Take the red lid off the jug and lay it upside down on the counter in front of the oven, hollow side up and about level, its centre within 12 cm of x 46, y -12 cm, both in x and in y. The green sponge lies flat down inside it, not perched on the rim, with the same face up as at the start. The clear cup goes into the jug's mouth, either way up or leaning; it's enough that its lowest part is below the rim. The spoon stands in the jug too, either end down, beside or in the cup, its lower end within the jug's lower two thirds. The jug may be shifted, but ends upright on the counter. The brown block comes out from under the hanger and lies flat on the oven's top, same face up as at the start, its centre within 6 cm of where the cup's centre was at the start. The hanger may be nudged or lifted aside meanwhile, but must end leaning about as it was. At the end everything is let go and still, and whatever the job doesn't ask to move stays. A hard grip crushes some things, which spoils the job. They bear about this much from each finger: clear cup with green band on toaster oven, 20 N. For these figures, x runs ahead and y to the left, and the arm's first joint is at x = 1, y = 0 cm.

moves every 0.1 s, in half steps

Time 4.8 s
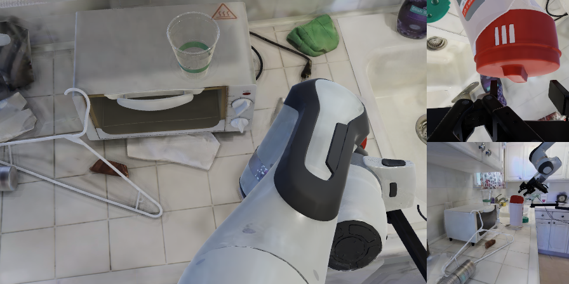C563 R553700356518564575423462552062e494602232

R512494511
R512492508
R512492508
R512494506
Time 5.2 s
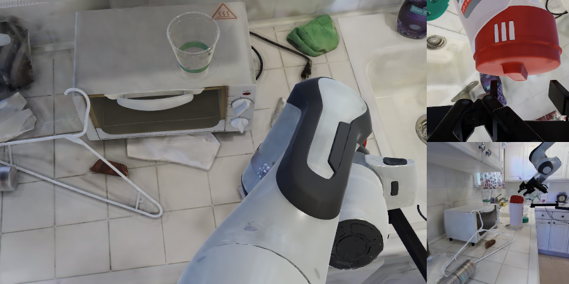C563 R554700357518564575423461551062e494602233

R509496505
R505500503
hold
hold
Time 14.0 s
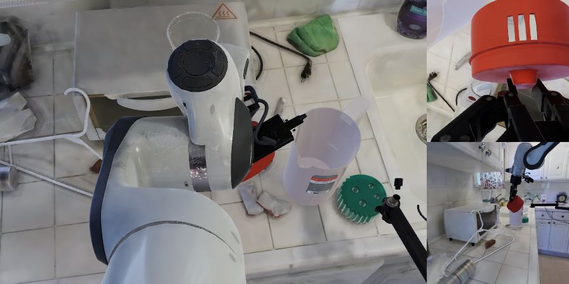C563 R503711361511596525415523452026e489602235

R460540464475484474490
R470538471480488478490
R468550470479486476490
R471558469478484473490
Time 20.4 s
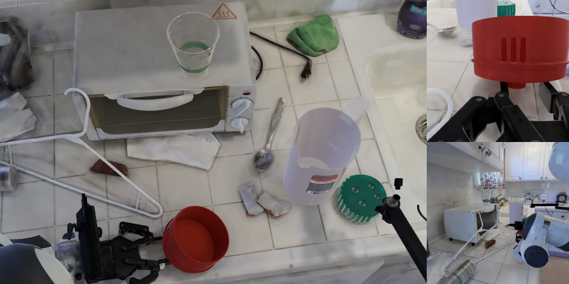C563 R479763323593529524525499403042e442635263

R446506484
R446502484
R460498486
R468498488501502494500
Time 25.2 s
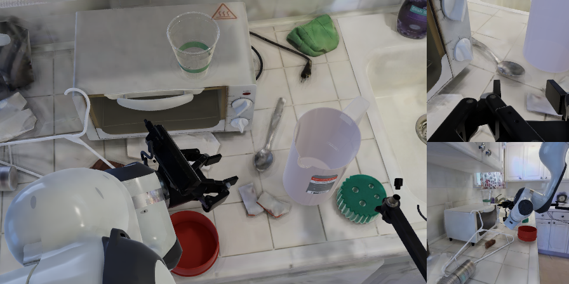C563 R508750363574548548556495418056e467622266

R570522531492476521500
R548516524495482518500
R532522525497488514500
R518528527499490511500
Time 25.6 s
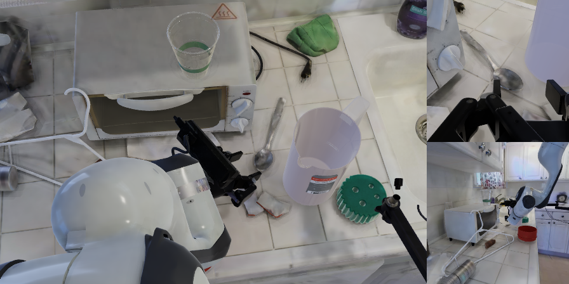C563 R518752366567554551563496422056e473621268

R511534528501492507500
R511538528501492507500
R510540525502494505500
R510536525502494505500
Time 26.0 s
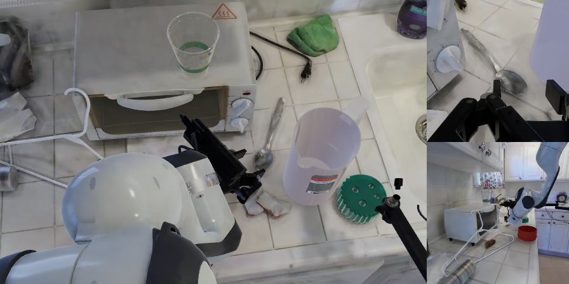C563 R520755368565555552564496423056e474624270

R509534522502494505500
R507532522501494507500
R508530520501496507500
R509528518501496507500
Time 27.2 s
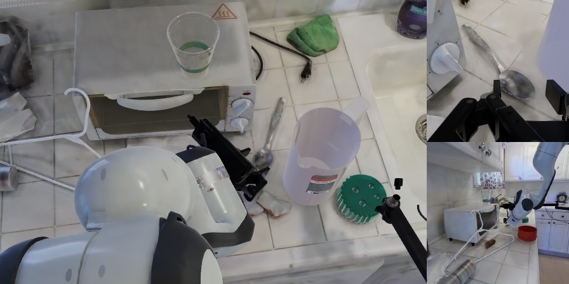C563 R523760371563557554566498425056e475627274

R498506504
R496502503
hold
hold
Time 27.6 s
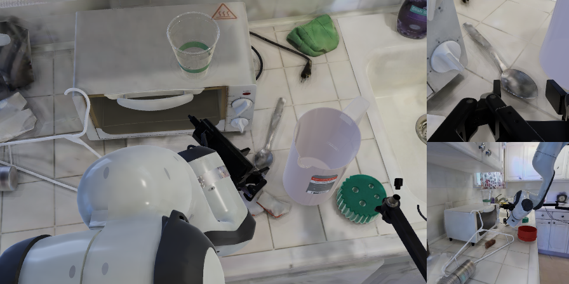C563 R523760372562557554566499425056e475628275

hold
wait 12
R510510507499496502500
R519520516499492502500
R518522518499492502500
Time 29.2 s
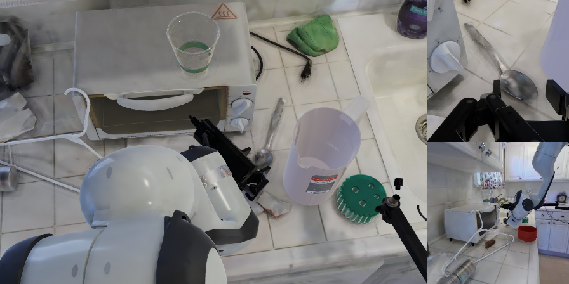C563 R524761372561557555568498427056e476628275

R518530522498492504500
R514534525498494504500
R509536527498494504500
R507536526498494504500
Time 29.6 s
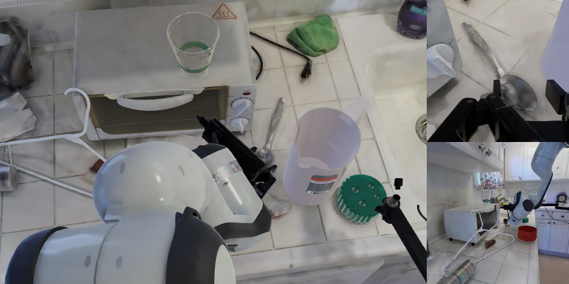C563 R527763374559558556570498429056e478630277

R501530521
R502528519
R502526519
R502528519
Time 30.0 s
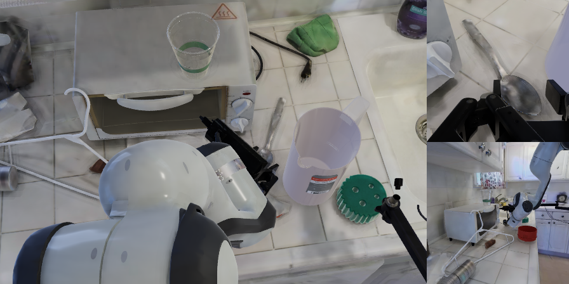C563 R528765375558558557571498429056e478632279

R503528520
R501526516
R500522513
R496518512
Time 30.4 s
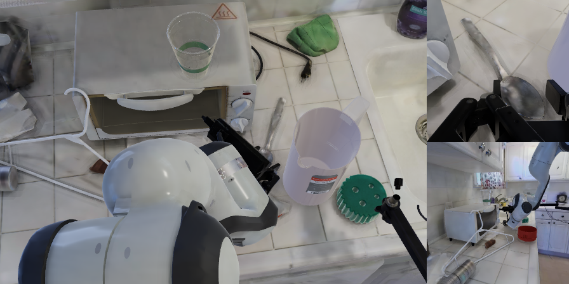C563 R529767376558558557571498429056e479634280

R495514511
R495512509
R495512509
R496512507
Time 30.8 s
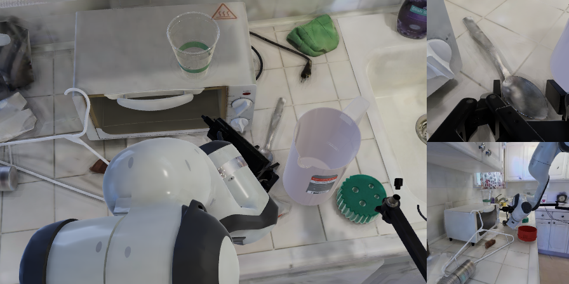C563 R529767377558559557571498430056e479635281

R497510505
R498506504
hold
hold
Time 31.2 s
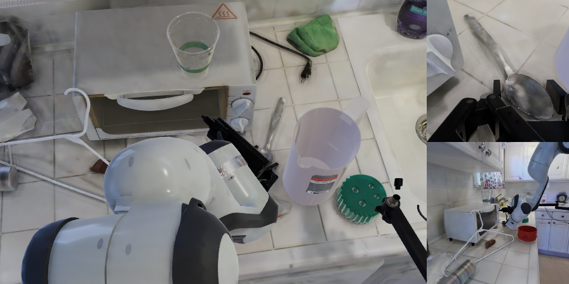C563 R528769378557559557571498430056e479636281

hold
hold
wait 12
R501498498500500500463
R501498498500500500463
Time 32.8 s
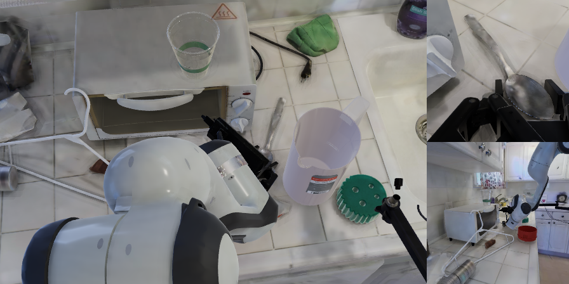C563 R528768378557559557571499430048e479636281

R499498497500500500467
R500500496500500500475
R499500497500500500475
R499500497500500500475
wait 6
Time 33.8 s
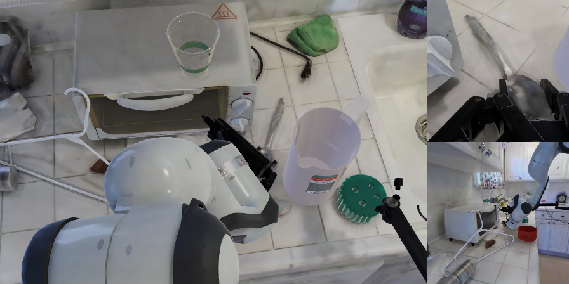C563 R528768377557559557571498430044e479635281

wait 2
R486476488502502501490
R474454476503506504490
R464418470506518510490
R458388468511530514490
R463376475511540519490
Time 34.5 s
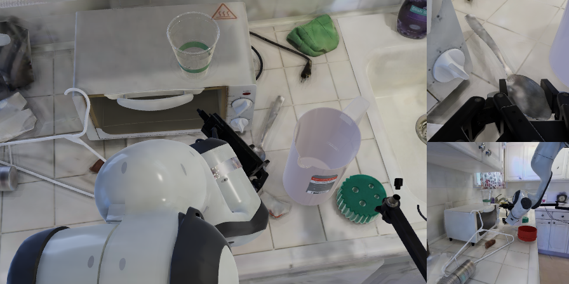C563 R523760375558561554565506424044e478628275

R475376478509544518490
R487380482506544519490
R494386481505544521490
R495384479501542521490
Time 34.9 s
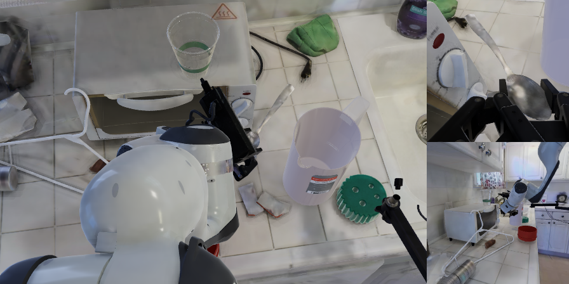C563 R519742375561565545545518413044e480618265

R491380478497540523490
R487370473492534525490
R487364469487528525490
R490358459482524527490
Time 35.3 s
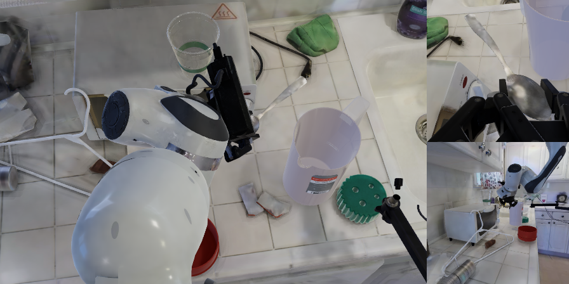C563 R517723373560573533526521406044e483610254

R491356451477520528490
R492362440466518528490
R492368436460516527490
R493392434454514524490
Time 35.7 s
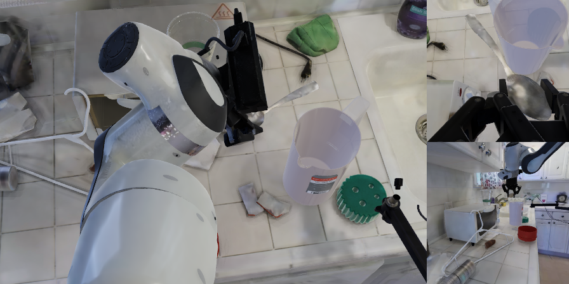C563 R517701363553583516513510401044e486604241

R492412436451514522490
R499440444448510523490
R507460452449506526490
R523482472453500535490
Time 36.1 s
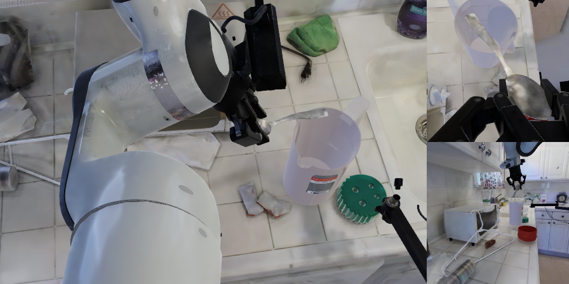C563 R519690351545589492506488401044e487603239

R538500488457498541490
R554522509465492547490
R564536524472490551490
R567552536478486552490
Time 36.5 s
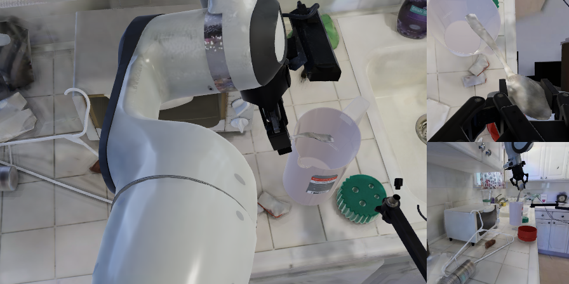C563 R528691347527594478512474404044e490606245

R565560544482486554490
R544552545487486543490
R539558551489486539490
R536564557490486538490
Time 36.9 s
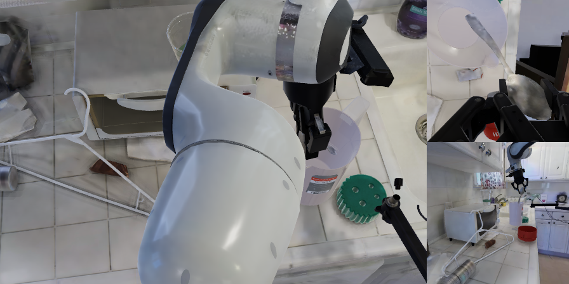C563 R538698349509596472521471407044e494611255

R535566556492486538490
R542576559493486537490
R543582562493486537490
R538584562494486535490
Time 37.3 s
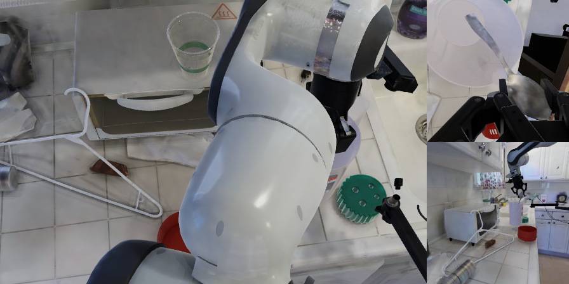C563 R546708352496595468529470409044e499619265

R523566557494488529490
R515560555496488525490
R507552553498488521490
R501544550501488521490
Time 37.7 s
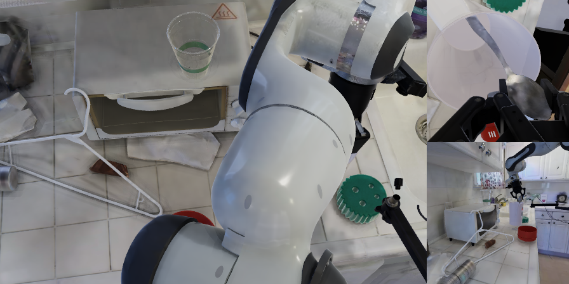C563 R550716355490593465534470411044e505628274

R501542546502490519490
R498534539500492518490
R497530537501492516490
R494528535501492516490
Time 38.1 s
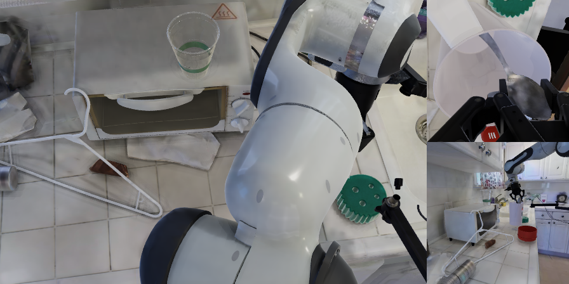C563 R553720357487592463537470412044e508634277

R494528535502492514490
R492530534502492514490
R493530532503492515490
R491528531503494515490
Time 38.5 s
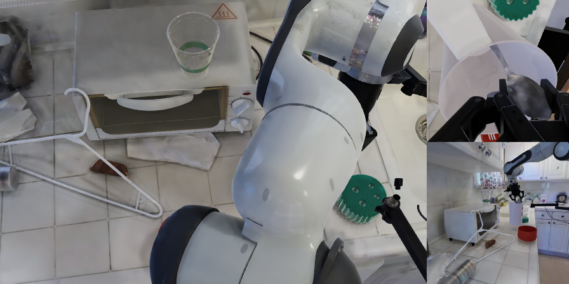C563 R554722358486592462538470413044e510637279

R488524528503494515490
R486518527503494513490
R483514525503494513490
R481512524504494511490
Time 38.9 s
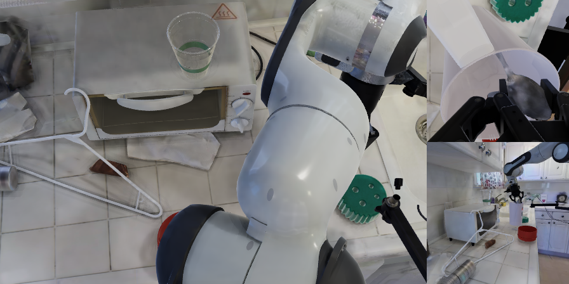C563 R555723359485591462539470413044e511639280

R481512524504494511490
R482514522504494511490
R487512520503496508490
R495508515502496505490
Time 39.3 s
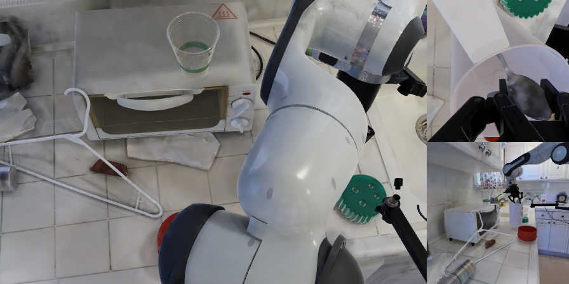C563 R552724361482591462541472413044e512641281

R499502511
R502496505
R502494501
R501494498
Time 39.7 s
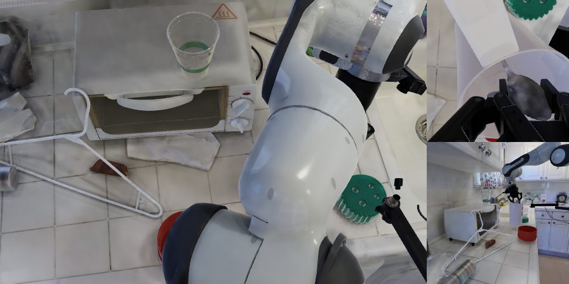C563 R552725362481591463543473414044e512643282

R499496497
R497498496
R497500496
R497500496
R497500496
R497500496
R497500496
R497500496
R497500496
R497500496
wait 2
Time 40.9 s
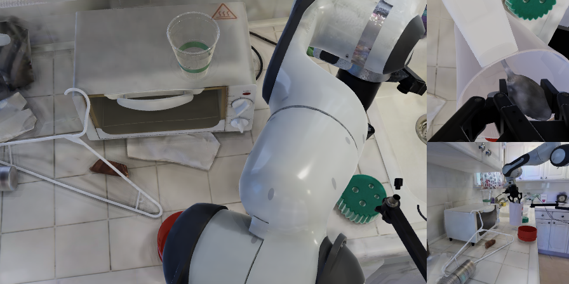C563 R552725362481591463543473414044e512643282

hold
hold
hold
hold
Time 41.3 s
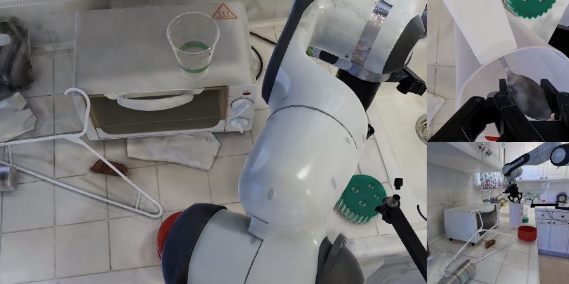C563 R552724362481591462543473414044e512643282

hold
hold
R504502502
R504502502
R504502502501500498514
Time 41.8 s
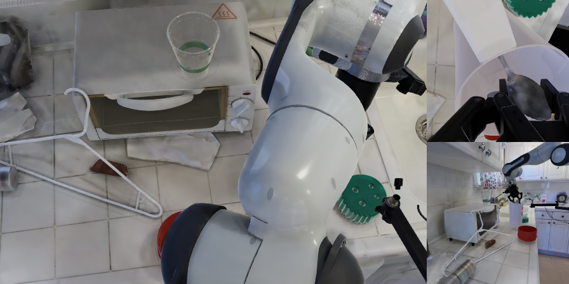C563 R552724361481591463543473414044e512643282

R504502502501500498513
R502500501501500498513
R502500501501500498505
hold
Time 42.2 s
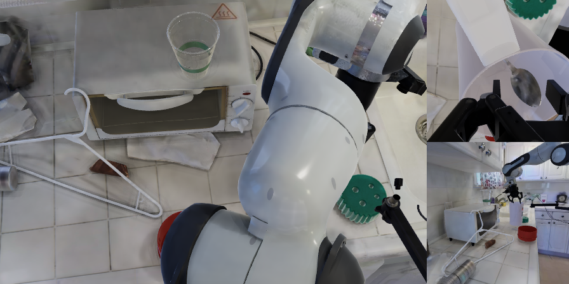C563 R552724362481591463542474413057e512642282

hold
hold
hold
hold
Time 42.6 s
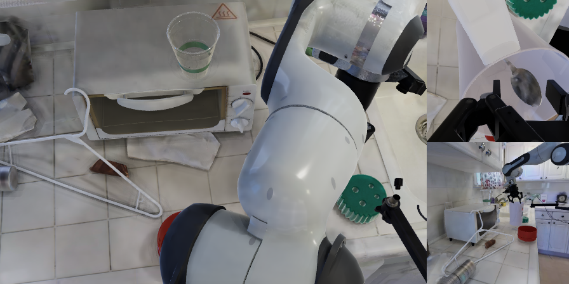C563 R552724362481591463542474413057e512642282

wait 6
R501466498
R498432499501500498500
R492408498508500488500
R484394496514502480500
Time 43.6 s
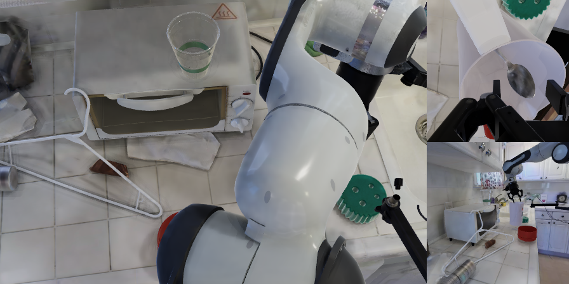C563 R553717363485593466541475413057e510638280

R473424491520502474500
R463462484523502472500
R449498476525500468500
R438518471524500465500
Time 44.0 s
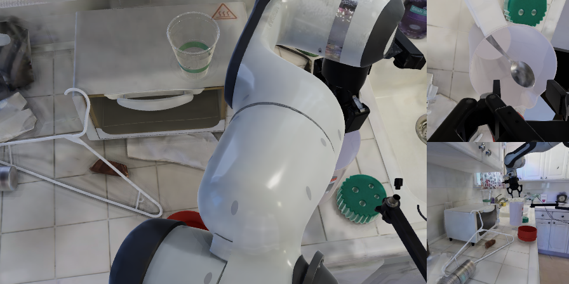C563 R549710365501598478537479409057e501624270

R420520473524498463531
R404510476524498461531
R423502479518498473528
R423492483517498475518
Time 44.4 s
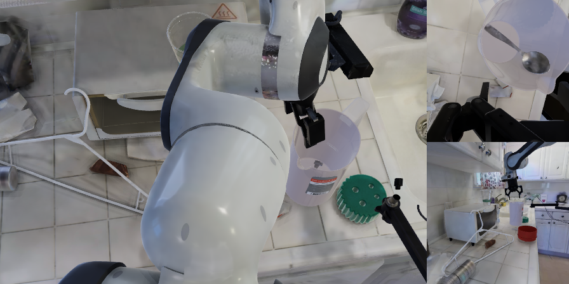C563 R537712364519597488535482408084e492613259

R429484491515500474508
R434482498516500472500
R422480503514500471500
R417478509514500471500
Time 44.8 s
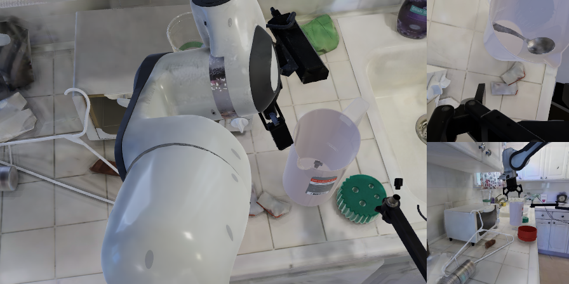C563 R525710363533594495534483407088e488609253

R413474512515500470500
R412474518515498470500
R412476523517496471500
R417480523517496471500
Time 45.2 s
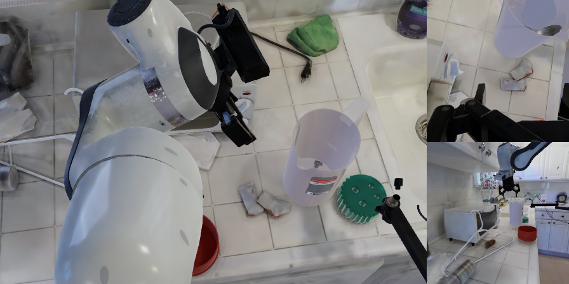C563 R511708365547588503534485407088e483608249

R419484526518496469500
R420486529519494467500
R430488527517496471500
R430492532520494470500
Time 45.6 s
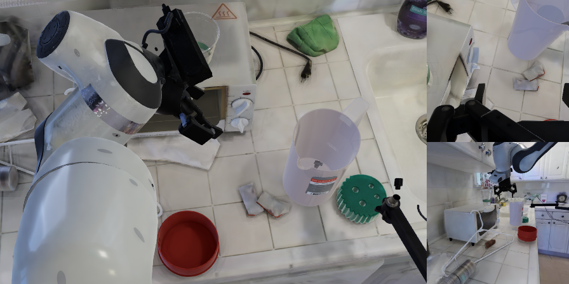C563 R497706368559579514537489408088e479608249

R430498536521494468500
R446502535517496471500
R441508542520494470500
R439512550522490466500
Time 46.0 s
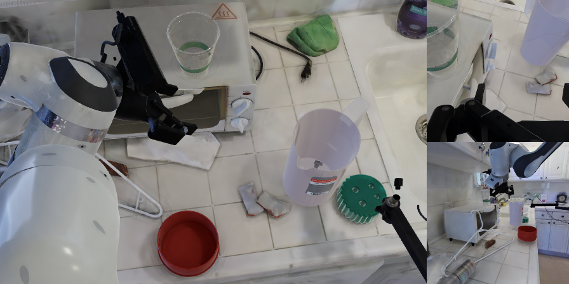C563 R487707371568569525542492410088e474609250

R454508546518494473500
R448512550521492472500
R445512560525490468500
R444512570529486465500
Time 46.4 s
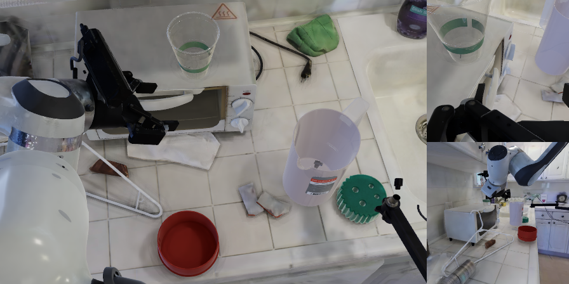C563 R478710375573556538549495413088e469612253

R445514573529486465500
R454514569524490470500
R478508570521494477500
R497502568516498481500
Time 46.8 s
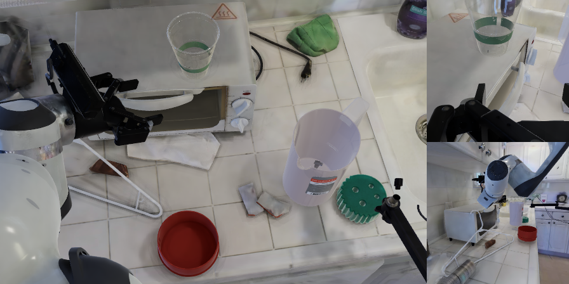C563 R471713381576543549555497417088e463617258

R509496565514500485500
R515492559513502488500
R513492554512502490500
R510494550512502490500
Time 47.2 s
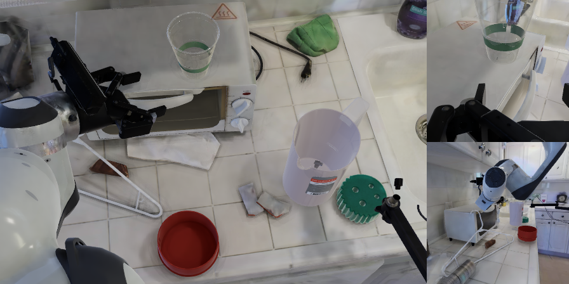C563 R472713385577538552557497418088e461620260

R509496549512500490500
R510498547512500490500
R509498545511502492500
R505498538508502493500
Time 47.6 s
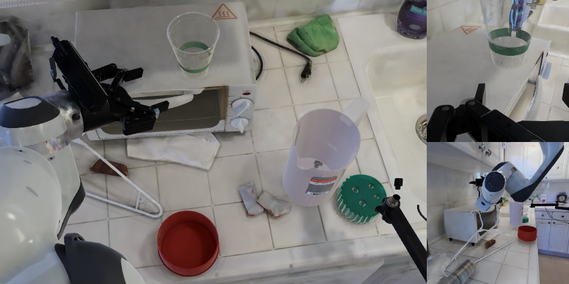C563 R473714388577535554558497419088e460621262

R502496535507504495500
R502494530506504496500
R503494529506504496500
R504494527506504496500
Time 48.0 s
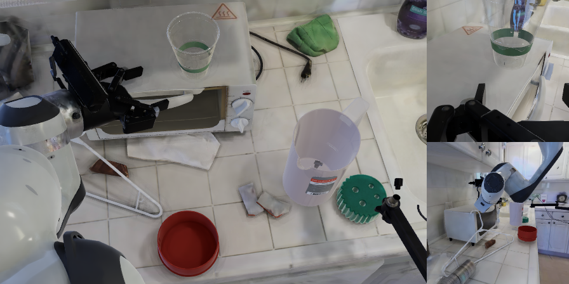C563 R473714389577534554558497419088e460622263

R504494527506504496500
R503494524506504496500
R502496519
R501498512
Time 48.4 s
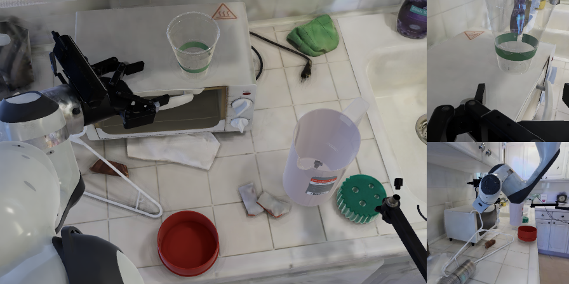C563 R473713392578532553557498418088e459624264

R502498505
hold
R501498498
R500498496
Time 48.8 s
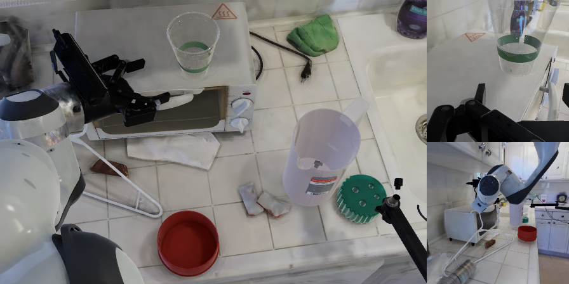C563 R473713393579531553556499417088e458625265

R500498496
R500498496
R498498495
R498498495
R500498496
R500498496
R500498496
R500500496
R500500496
R501500494
R503502495
R502502496
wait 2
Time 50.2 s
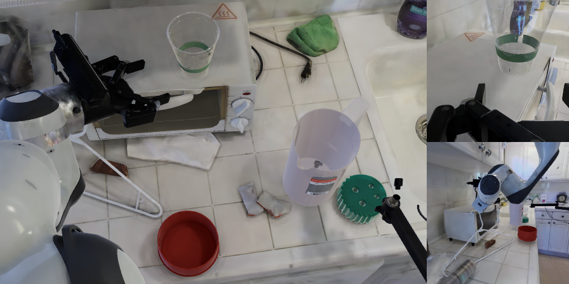C563 R474713392579531553556499417088e459624265

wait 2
R519498512
R536498523
R552498535
R557498542
R542498537
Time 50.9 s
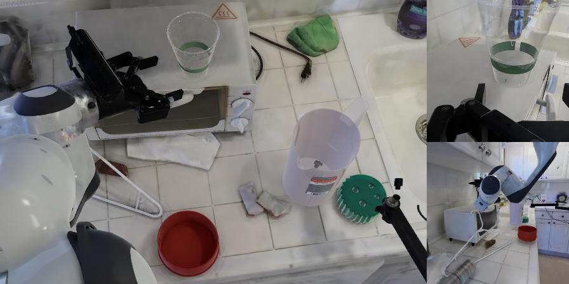C563 R481713395579531553556499417088e461624266

R535498538
R526498538
R523500539
R516500535
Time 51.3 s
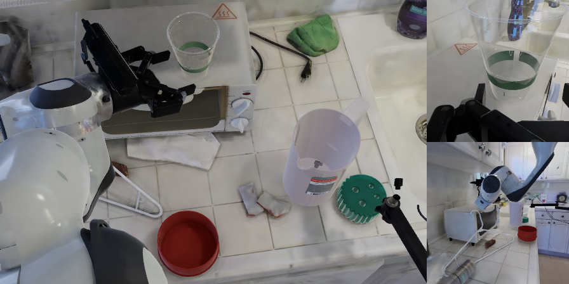C563 R486712397579532553556500417088e463624267

R514502534
R512504533
R511506535
R511506535
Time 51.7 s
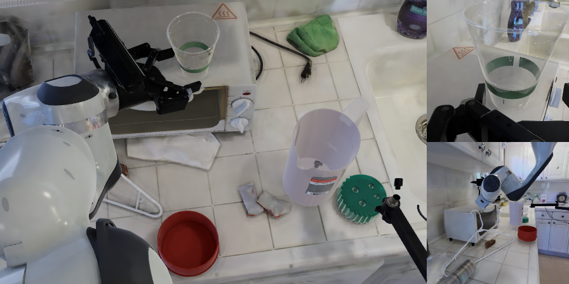C563 R488712398579532553556500417088e464624267

R513506536
R513508536
R510508537
R508508533
